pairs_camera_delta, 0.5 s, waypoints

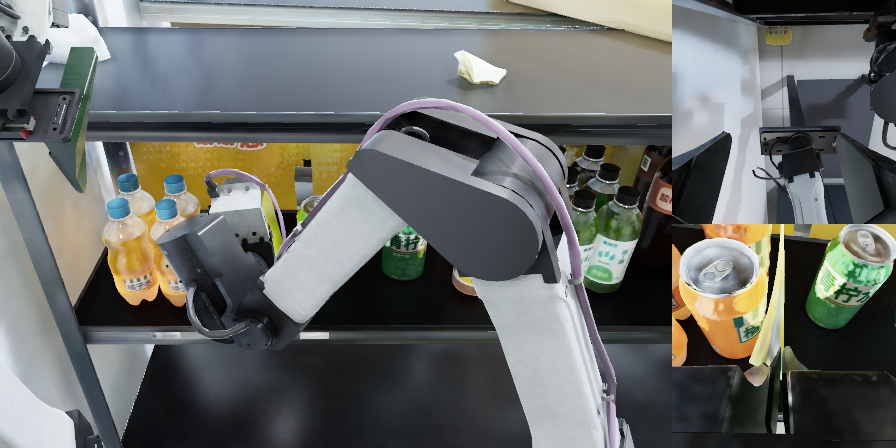R -98 55 756, 4 -38 92, 99 -10 -8, 3. L -275 -44 506, 2 47 88, 100 1 -3, 87. Camera 566, 0 -81 -58

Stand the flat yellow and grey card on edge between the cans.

R: position x=-4 y=+1 z=+18 rotation rx=-0.5 ry=+1.4 rz=-1.1 grip=-3 | L: position x=+0 y=+0 z=+0
